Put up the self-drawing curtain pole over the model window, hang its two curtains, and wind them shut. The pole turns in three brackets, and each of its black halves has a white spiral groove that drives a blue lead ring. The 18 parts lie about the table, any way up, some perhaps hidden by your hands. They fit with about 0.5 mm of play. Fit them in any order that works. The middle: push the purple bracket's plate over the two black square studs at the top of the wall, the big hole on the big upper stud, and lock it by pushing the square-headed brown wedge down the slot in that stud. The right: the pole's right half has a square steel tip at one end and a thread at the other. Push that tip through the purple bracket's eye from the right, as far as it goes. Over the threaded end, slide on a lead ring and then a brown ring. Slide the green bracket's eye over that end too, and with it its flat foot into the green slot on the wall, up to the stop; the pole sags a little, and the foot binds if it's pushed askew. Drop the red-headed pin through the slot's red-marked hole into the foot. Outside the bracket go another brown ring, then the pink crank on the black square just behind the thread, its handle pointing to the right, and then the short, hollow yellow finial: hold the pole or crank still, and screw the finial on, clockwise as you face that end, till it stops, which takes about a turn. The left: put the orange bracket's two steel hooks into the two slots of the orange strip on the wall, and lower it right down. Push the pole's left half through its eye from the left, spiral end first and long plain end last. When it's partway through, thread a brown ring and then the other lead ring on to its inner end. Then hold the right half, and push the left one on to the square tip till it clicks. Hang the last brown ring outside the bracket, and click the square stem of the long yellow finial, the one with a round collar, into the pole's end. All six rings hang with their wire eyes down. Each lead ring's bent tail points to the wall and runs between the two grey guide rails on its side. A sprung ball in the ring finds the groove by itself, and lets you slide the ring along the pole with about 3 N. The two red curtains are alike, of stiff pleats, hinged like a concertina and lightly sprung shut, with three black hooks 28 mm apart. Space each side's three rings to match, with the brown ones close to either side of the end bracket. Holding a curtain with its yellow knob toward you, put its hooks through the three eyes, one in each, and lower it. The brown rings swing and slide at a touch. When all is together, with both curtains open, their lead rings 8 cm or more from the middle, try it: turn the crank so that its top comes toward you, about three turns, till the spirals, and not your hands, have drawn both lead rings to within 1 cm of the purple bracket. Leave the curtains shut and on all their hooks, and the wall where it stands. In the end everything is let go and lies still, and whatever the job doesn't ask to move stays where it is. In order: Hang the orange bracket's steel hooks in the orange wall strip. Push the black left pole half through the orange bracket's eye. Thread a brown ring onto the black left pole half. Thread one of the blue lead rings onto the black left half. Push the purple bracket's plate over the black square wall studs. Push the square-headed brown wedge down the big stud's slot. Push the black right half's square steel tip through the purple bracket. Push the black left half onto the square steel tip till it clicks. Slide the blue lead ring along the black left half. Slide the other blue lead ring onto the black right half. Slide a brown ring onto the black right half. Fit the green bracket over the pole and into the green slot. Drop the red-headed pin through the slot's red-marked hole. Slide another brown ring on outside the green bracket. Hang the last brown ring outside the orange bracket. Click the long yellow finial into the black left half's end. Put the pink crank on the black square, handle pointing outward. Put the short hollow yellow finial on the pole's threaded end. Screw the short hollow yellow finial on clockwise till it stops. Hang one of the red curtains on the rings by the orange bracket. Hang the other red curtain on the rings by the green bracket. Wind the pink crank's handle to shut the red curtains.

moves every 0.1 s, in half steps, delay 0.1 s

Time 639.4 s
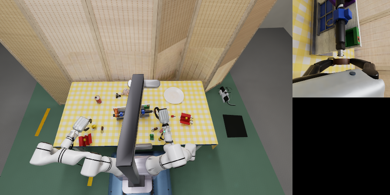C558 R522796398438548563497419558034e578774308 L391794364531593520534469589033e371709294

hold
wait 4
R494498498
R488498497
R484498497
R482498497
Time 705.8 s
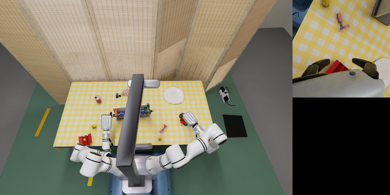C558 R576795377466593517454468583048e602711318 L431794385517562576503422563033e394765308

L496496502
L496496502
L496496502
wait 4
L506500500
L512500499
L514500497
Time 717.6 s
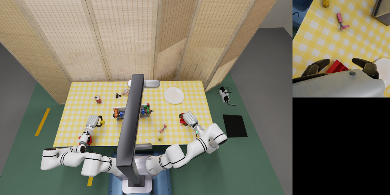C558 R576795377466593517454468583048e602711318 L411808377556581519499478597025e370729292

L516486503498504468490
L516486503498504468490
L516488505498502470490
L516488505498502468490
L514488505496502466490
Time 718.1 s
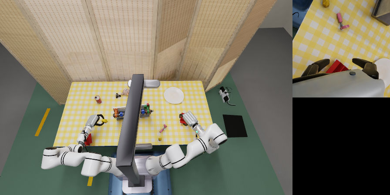C558 R576795377466593517454468583048e602711318 L415804379580558517492481598025e371730293

L512488505496502468490
L512488507498502468490
L512488507496500466490
L512490507496500466490
L512490507496502468490
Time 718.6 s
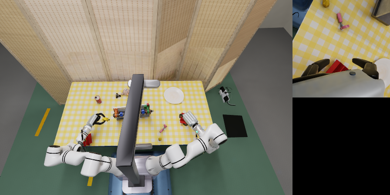C558 R576795377466593517454468583048e602711318 L418800380595528516487490599025e372734297

L510490507496502468490
L508490507496502466490
L508492505494502466490
L510492505494502468490
L510492505494502466490
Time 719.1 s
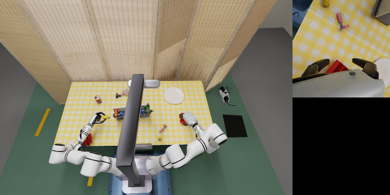C558 R576795377466593517454468583048e602711318 L419797383599496515485500599025e375740301

L515490509494502468490
L521488513496502472490
L513490509499502484490
L506498500
hold
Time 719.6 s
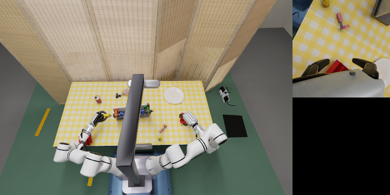C558 R576795377466593517454468583048e602711318 L422794385595474515486507599025e378745304

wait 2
L506502498502496502490
L512504497504492502490
L514502499504490500490
L510502501502494500490
L502498500
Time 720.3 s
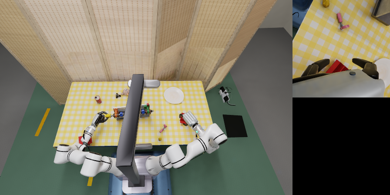C558 R576795377466593517454468583049e602711318 L425795385595476519482504598025e378747302

hold
hold
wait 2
L498500502502498498490
hold
hold
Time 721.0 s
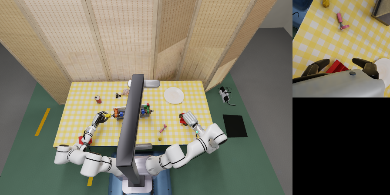C558 R576795377466593517454468583049e602711318 L425795385595475520481504598025e378747302

hold
hold
L504500500
L510500501
L514500501
L516500501
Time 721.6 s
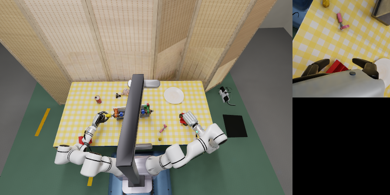C558 R576795377466593517454468583049e602711318 L425795385595475520480504598025e378748301

L510500501
L506500500
hold
hold
hold
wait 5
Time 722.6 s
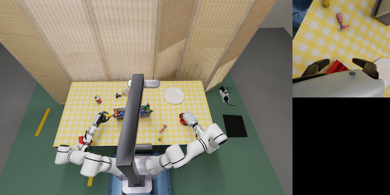C558 R576795377466593517454468583049e602711318 L427795385595475520480504598025e378748302

L506500500
L510500503
L514500503
L516500501
L510500501
hold
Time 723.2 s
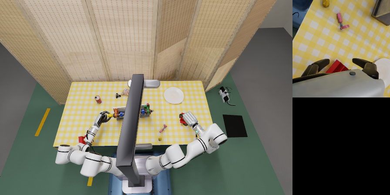C558 R576795377466593517454468583049e602711318 L429795385595475520480504598025e379749302

hold
hold
L502500500508502503490
L502500500516502503490
L502500498512500503490
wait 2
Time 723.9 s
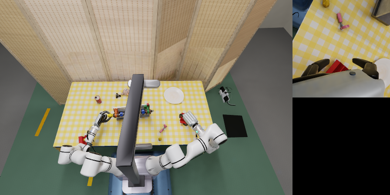C558 R576795377466593517454468583049e602711318 L429795386595475518480497598025e380752302

hold
hold
R488508501497494486500
R476518502494488470500
R456530503494488468500
R448542502494490472500
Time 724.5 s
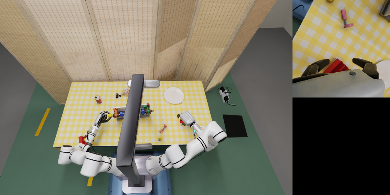C558 R573798378480597514446477581049e600708321 L429795385595475518480496598025e380752302

R452538501493492482500
R450538503495492484500
R446544504495492480500
R436548502493492482500
R460530499495496490500
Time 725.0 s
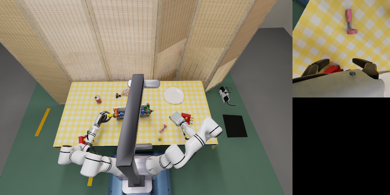C558 R561808379501599511436493576049e596708328 L429795385595475518480496598025e380752302

R464530498495496490500
R466536504495494482500
R454536499495494486500
R466530500497496488500
R478520499496498494500
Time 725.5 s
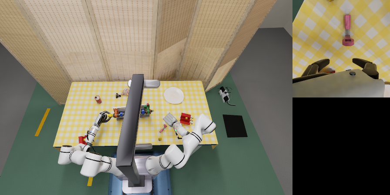C558 R552816380515598508432504573049e591713335 L429795385595475518480496598025e380752302

R484516499496496494500
R488518499497496490500
R486518497497496490500
R488516497497496492500
R490516497496496494500
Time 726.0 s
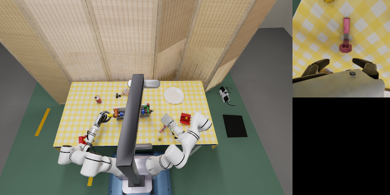C558 R548821380523597507430512570049e586715340 L429795385595475518480496598025e380752302

R492516497499498492500
R492516499499498492500
R490512499498498496500
R496506500
hold
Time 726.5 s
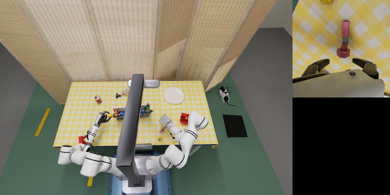C558 R547824380529596507429516569049e583717342 L429795385595475518480496598025e380752302

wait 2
R500514498
R498522498
R498522498
R500512500
R500510500
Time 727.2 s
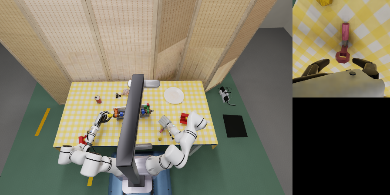C558 R546827380529596506429517568049e582720343 L429795385595475518480496598025e380752302

R500512502
R500514500
R500508500
R500506500
R500508502
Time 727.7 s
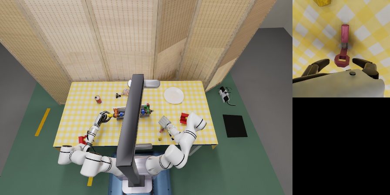C558 R546830380529595506429517568049e582723343 L429795385595475518480496598025e380752302

R500508500
R500504500
R500502500500500500460
R500500500500500500460
R500500500500500500474
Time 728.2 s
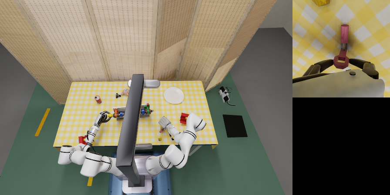C558 R546831380529595506429517568031e582724343 L429795385595475518480496598025e380752302

R500500500500500500473
R500500500500500500473
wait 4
R504456502
R510410503
R519416513511488493490
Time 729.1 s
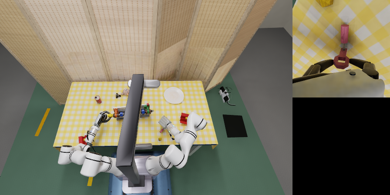C558 R547826380529596506429517568032e583720342 L429795385595475518480496598025e380752302

R525450510519476487490
R526470506521474485490
R527474510523474484490
R529476514523474484490
R531478514523474486490
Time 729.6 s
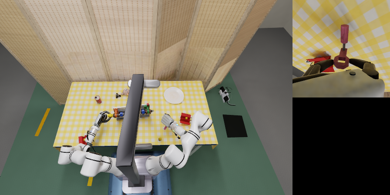C558 R552814382536589528418516555032e587711339 L429795385595475518480496598025e380752302

R531478514525474486490
R531478514525474484490
R531480516525476484490
R529482516525476484490
R527484514525476484490
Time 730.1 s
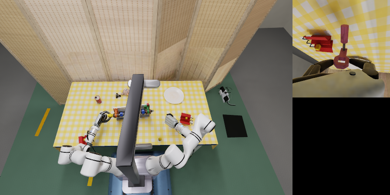C558 R560809386539574555409519538032e590713335 L429795385595475518480496598025e380752302

R523486514525476484490
R521486515527478482490
R519486515527478482490
R515488515525478484490
R513488515525480482490
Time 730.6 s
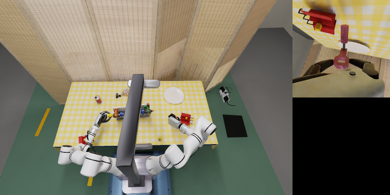C558 R566806390535552578407527524032e593717333 L429795385595475518480496598025e380752302

R507488515525480480490
R503490514525482480490
R499490512526482478490
R493490512524484478490
R487488513524484478490
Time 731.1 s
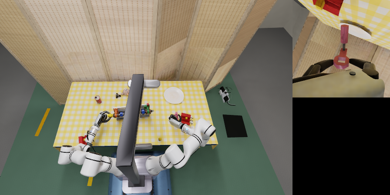C558 R567803393528525593411542516032e594722333 L429795385595475518480496598025e380752302

R483490513522486475490
R477492512520486473490
R473492510520488473490
R469490510520488471490
R467490510518488471490
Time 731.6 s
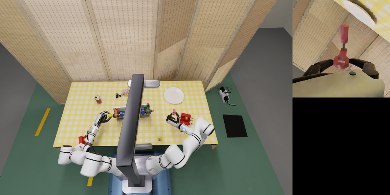C558 R562801396517498598422560515032e592722335 L429795385595475518480496598025e380752302

R463490510516490471490
R459490507514490471490
R453490507512490469490
R453490507512490467490
R452492505510490469490
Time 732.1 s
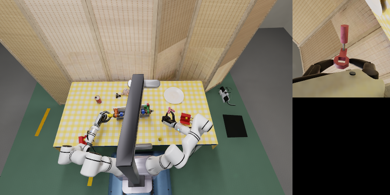C558 R551798398502480598441579518032e588716338 L429795385595475518480496598025e380752302

R452494503508490468490
R450492503506490468490
R450492503506490468490
R450492501504488466490
R452494499502488468490
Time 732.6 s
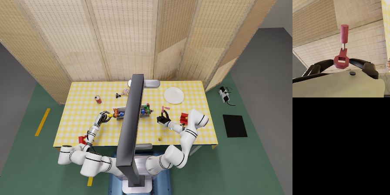C558 R538796399483474595466592520032e580709343 L429795385595475518480496598025e380752302

R474496500499494482490
R478498499499494484490
R476496498500492476490
R472494500499492480490
R480496499499494484490
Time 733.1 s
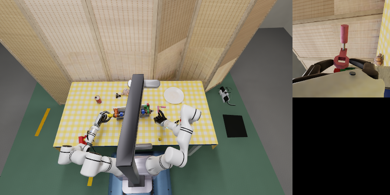C558 R529795399470478593485597518032e568702347 L429795385595475518480496598025e380752302

R484498499499494488490
R484500497499494490490
R486500497499494490490
R484500497499496492490
R484500497499496492490
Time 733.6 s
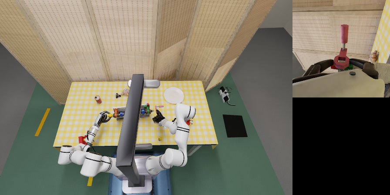C558 R525795398463482591495598517032e560697348 L429795385595475518480496598025e380752302

R488500497498496494490
R496500498
hold
hold
hold
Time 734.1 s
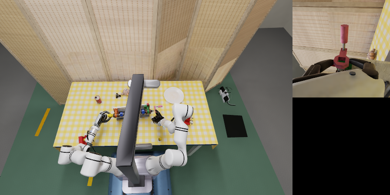C558 R523795398461484591498599517032e556695348 L429795385595475518480496598025e380752302

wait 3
R494500500
R488502497500502500490
R488502497
R494502498
hold
hold
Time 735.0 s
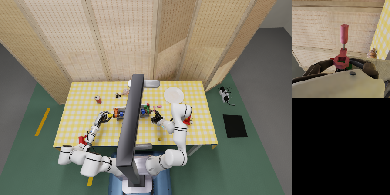C558 R522795398462484591498599517032e554695349 L429795385595475518480496598025e380752302

hold
R500498502
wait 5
R496500500
R490500499
R488500497
R486502495
R486502495
R480500495
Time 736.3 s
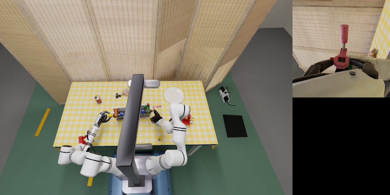C558 R521795398463484591498599517032e552695349 L429795385595475518480496598025e380752302

R478500495
R474500494
R470498492
R466498492500494502490
R466498492500492502490
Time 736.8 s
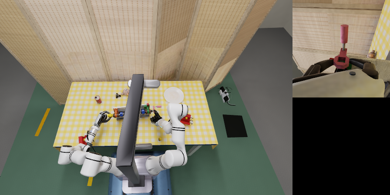C558 R521795398465485592500599516032e549695349 L429795385595475518480496598025e380752302

R466498492502492502490
R468498492502490502490
R468498492500490502490
R466498492500490502490
R466498492500490502490
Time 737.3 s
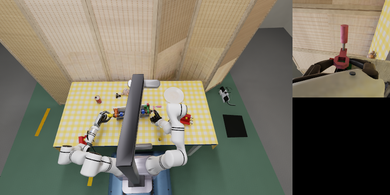C558 R520795398466485593500599516032e548695349 L429795385595475518480496598025e380752302

R468498492500490502490
R468498492500490502490
R468498492502490502490
R468498492502490504490
R468498492500490504490
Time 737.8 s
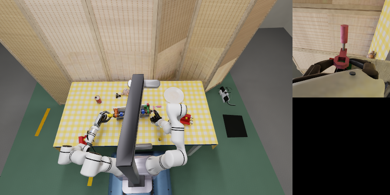C558 R520795398466485593500599517032e548695349 L429795385595475518480496598025e380752302

R468498492500490502490
R468498492500490502490
R468498492500490502490
R468498492500490502490
R476498494500492504490
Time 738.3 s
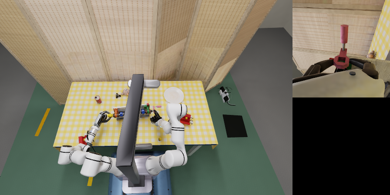C558 R520795398466485593500599516031e548695349 L429795385595475518480496598025e380752302

R484498495502492504490
R488498497502492504490
R492500497500494502490
R490500495494496502490
R490500495488498499490
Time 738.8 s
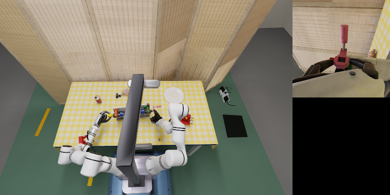C558 R520795398464485592498599516031e551695349 L429795385595475518480496598025e380752302

R490500495490496499490
R490498493494496500490
hold
R500498500504500500490
R500500500510500501490
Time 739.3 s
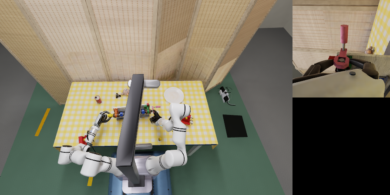C558 R519794397462489592499599511031e551692347 L429795385595475518480496598025e380752302

R500502500512500503490
R500504500512500503490
R502502500514502503490
R502504498510502503490
R502504498506500500490
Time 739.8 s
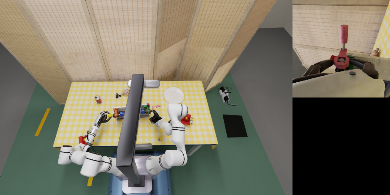C558 R519795398462479590497598521031e550698350 L429795385595475518480496598025e380752302

R502502498500500500490
hold
R500500498492500497490
R498498498486500497490
R500498500492500499490
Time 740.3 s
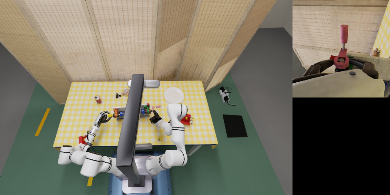C558 R519795397463481591497598519031e550698350 L429795385595475518480496598025e380752302

hold
hold
hold
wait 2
R494500500
R490500499
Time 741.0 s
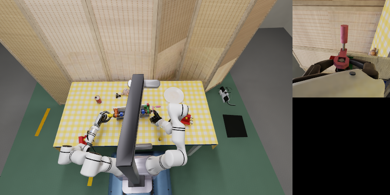C558 R519795397463483591498599517031e550695349 L429795385595475518480496598025e380752302

R488500499
R488500497498500500490
R488500497
R488502497
R488502497
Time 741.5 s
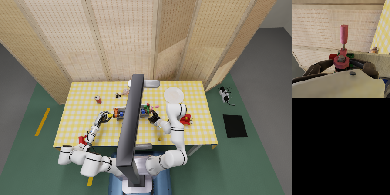C558 R517794397462484591498599516031e547695349 L429795385595475518480496598025e380752302

R488502497
R492500497
R496500498
hold
hold
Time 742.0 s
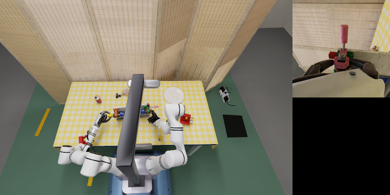C558 R515795397463484591498599516031e545695349 L429795385595475518480496598025e380752302

R498500498500500500520
R498500498500500500520
R498500498500500500516
R500500500500500500506
hold
hold
